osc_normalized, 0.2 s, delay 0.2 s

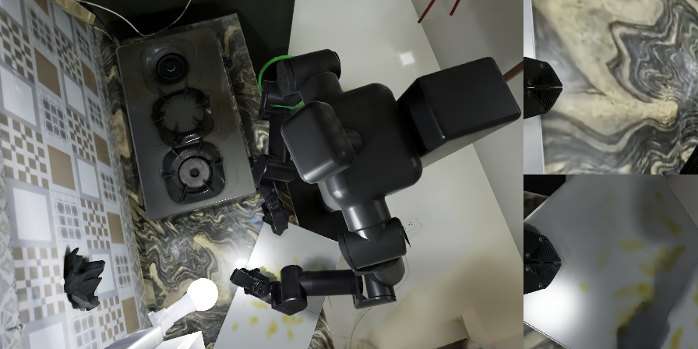R 167 110 26, -1 55 -84, 100 2 0, 0. L 358 220 18, 38 -35 -85, -69 -72 -1, 0. Camera 256 168 1394, -7 -21 -97, -96 30 0

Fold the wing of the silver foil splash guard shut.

[0.000, 0.000, 0.000, 0.000, 0.000, 0.000, 1.00, -0.049, 0.059, 0.000, -0.007, -0.001, 0.061, 1.00]
